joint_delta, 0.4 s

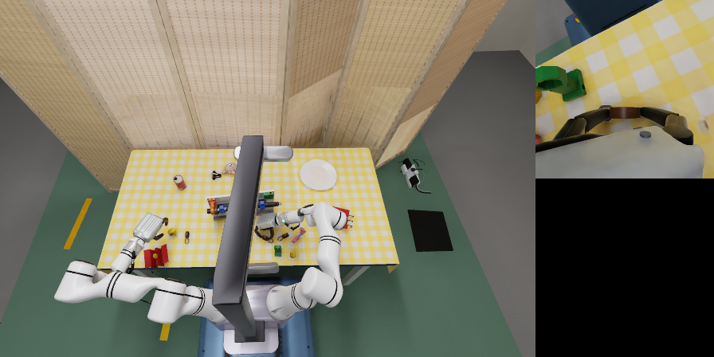R joints 70 -90 -6 -58 -135 37 67, 337 -66 22, -54 2 -84, 38 89 -23, 34, tips -7 72 134, -6 128 140, -14 89 85, -32 88 81, -51 93 79. L joints -16 -51 3 -92 101 74 1, 331 373 193, 19 -32 -93, 87 -39 31, 32, tips 13 68 134, 16 123 141, 20 86 84, 37 87 77, 56 94 73. Camera -163 -44 1365, 53 -3 -85, -5 -100 1

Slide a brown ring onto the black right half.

R493585523400514492478466m500500500 L500500500500500500500505t500501500i500499500m500500500
